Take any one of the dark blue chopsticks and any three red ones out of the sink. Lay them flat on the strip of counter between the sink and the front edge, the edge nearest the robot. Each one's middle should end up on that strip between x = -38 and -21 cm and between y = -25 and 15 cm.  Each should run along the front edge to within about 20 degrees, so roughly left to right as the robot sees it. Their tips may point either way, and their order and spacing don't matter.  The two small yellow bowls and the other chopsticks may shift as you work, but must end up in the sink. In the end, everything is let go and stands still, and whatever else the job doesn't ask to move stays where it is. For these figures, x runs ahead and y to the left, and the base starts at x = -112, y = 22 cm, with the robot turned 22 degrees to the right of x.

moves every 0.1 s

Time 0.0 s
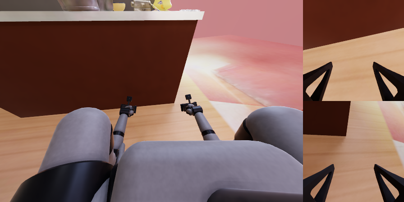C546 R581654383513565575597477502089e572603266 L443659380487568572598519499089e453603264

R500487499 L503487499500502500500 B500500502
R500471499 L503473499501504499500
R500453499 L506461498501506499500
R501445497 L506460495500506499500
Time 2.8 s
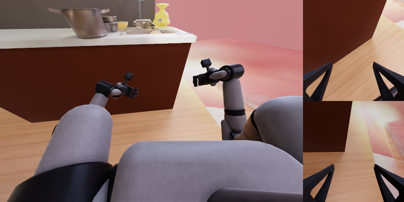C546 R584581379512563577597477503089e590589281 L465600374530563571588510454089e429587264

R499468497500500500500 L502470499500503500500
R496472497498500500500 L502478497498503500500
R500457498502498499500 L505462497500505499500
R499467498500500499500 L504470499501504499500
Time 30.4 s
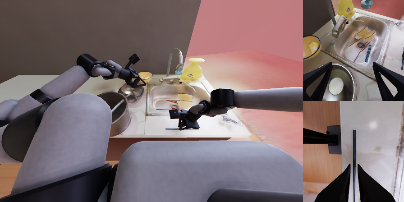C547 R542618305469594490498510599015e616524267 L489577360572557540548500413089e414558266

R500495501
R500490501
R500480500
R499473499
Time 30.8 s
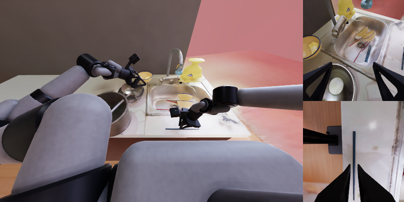C547 R542614306468594491497509600015e616522266 L489577360572557540548500413089e414558266

R500481501e495483493
R502494500e496489498
hold
R498499500
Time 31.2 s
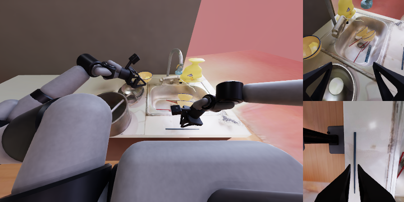C547 R543611305469595490498510600015e615518264 L489577360572557540548500413089e414558266

R498498500
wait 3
R497499512500500500505
R495500525501500500505
R494500534
R492502531500500500500
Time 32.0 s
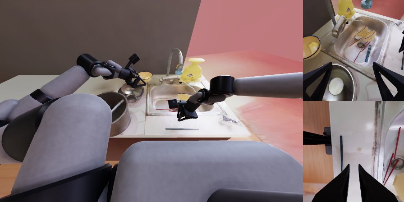C547 R540610316468595493498506600019e613520271 L489577360572557540548500412089e414558266

R492501531
R492503531500501500500
R492504532
R491505532
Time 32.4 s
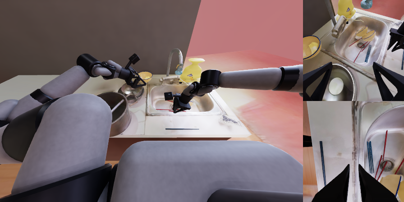C547 R536611331468594495499505600019e609525280 L489577360572557540548500413089e414558266

R495503518
R494508517500500500500
R493513524501501500500
R491517531
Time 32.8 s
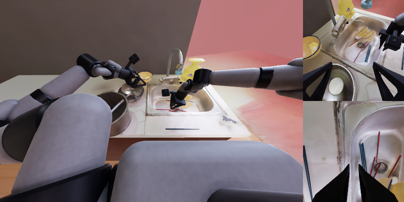C547 R534615341468595497501504600019e605530287 L489577360572557540548500412089e414558266

R489521525
R489526521500500501500
R489530518
R493519510
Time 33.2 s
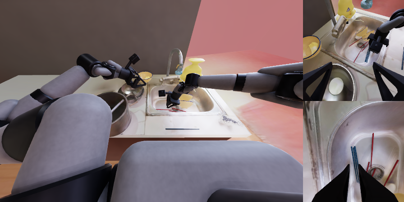C547 R531624349467595497501503600019e601537294 L489577360572557540548500412089e414558266

R492517511501500501500
R491521518
R493523518
R492525514
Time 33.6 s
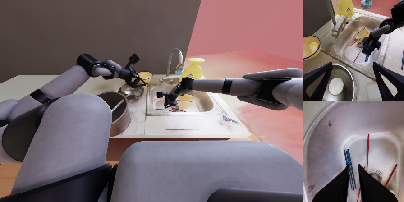C547 R528633356467594499502502600019e595545298 L489577360572557540548500412089e414558266

R490525519501500500500
R491522516
R490522513
R492521516
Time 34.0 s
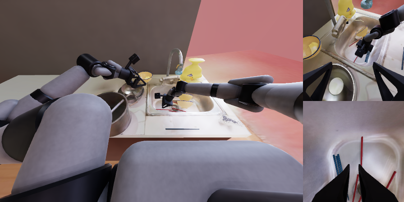C547 R525641363467594500502500600019e589551301 L489577360572557540548500412089e414558266

R493520514500500501500
R493513505
R495510503
R497510506
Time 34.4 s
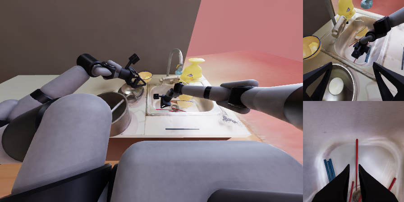C547 R523647368466594501502499600019e584557303 L489577360572557540548500412089e414558266

R498511506
R497509502
R498507500
R500507499
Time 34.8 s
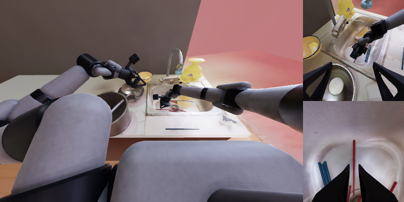C547 R522650369466594501502500600019e581559304 L489577360572557540548500412089e414558266

R501508499
R501509499
R500508499
R500505499
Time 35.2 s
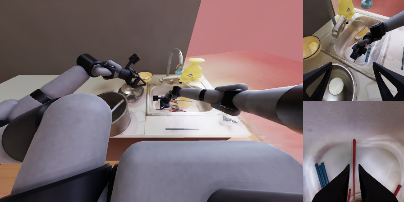C547 R522653369466594501502500600019e580561304 L489577360572557540548500412089e414558266

hold
hold
hold
hold
hold
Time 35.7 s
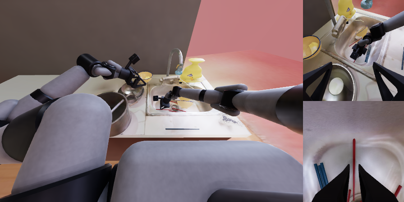C547 R522654369466594501502500600019e580561304 L489577360572557540548500413089e414558266

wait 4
R500503500
R501506501501501500500
R501508500
R500507500
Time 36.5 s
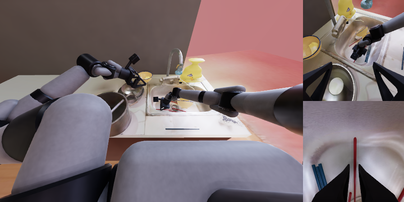C547 R523656369466594500503501600019e580563304 L489577360572557540548500412089e414558266

R500503501
R499501501
R500500502501500500481
R500500502500500500481
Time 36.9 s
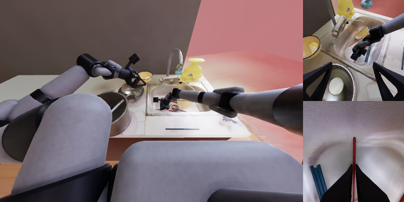C547 R523657369466594501502500600006e579563304 L489577360572557540548500412089e414558266

R500499501500501500493
hold
hold
hold
R503496499
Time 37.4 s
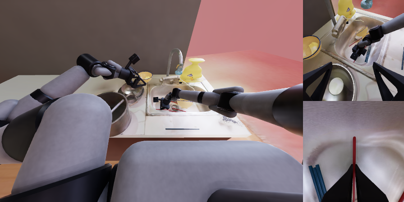C547 R523657369466594501503500600005e579563304 L489577360572557540548500413089e414558266

R506491499
R513486500
R520482502
R516488502
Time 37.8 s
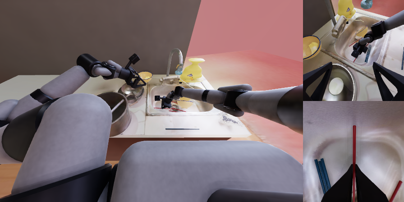C547 R526652370465594502503499600005e583560303 L489577360572557540548500412089e414558266

R509495501
R501499498
R499499497
R500499498
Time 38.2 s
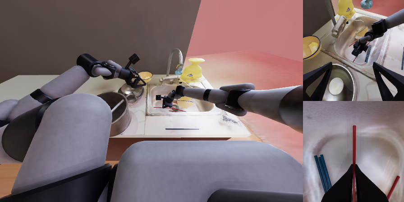C547 R527652370466594502503499600005e584559303 L489577360572557540548500413089e414558266

hold
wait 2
R502490493
R503481487499501500496
R509471477499502501496
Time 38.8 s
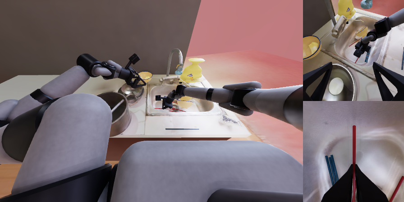C547 R527647364465594499503503600005e588556301 L489577360572557540548500413089e414558266

R516466470499503501496
R520462467498502500496
R521457472498501499496
R519449480
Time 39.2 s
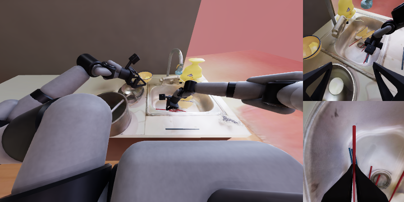C547 R532632350464593495504507600005e600543294 L489577360572557540548500413089e414558266

R517446483500499499496
R518452476500498498496
R517458468500498498496
R514474464499498499496e519477471
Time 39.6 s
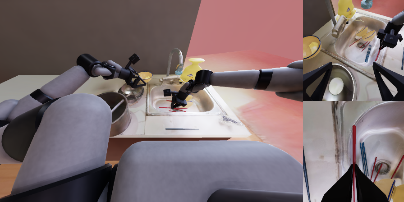C547 R537615338465593493500508600005e608529285 L489577360572557540548500413089e414558266

R513485467e516485473
R512491467500500499496
R509495481
R507494483501500499496
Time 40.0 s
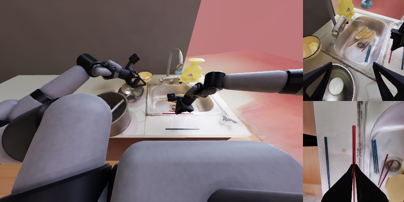C547 R540612326466594490499510599005e612524276 L489577360572557540548500413089e414558266

R507494476
R507495469501499500496
R508498476
R507500481
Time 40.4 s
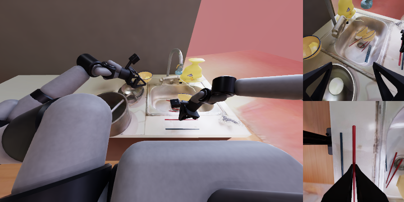C547 R543612314467594489499511599005e615521268 L489577360572557540548500413089e414558266

R503507487501499500496
R502513493
R501516500
R500519501
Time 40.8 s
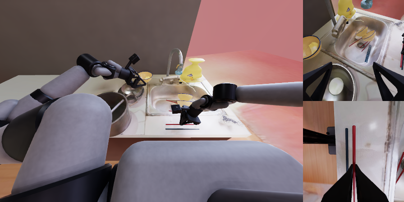C547 R544617310467594489498511599005e616522267 L489577360572557540548500413089e414558266

R499510503502500501514e496500507
R498503501501499501511e497496503
R498497505502499500508
R498496508
